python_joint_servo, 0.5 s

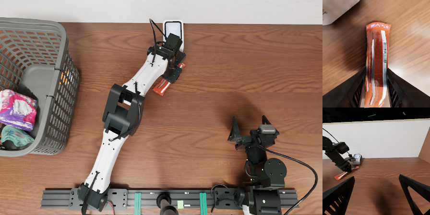R joints 0 0 1 -4 -4 1, 242 -248 197, 100 4 -5, 4 -100 -1, 94. L joints -25 147 126 -54 4 7, 492 -5 18, 20 -18 -96, -56 -83 4, 40. Camera 29 47 902, 34 -2 -94, 0 -100 2
right.servo_j([-0.007, 0.005, 0.025, -0.068, -0.070, 0.017])
right.gripper.move(0.094)
left.servo_j([-0.443, 2.574, 2.198, -0.935, 0.072, 0.119])
left.gripper.move(0.040)

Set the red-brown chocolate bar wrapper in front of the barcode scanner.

left.servo_j([-0.444, 2.598, 2.233, -0.920, 0.069, 0.119])
left.gripper.move(0.034)
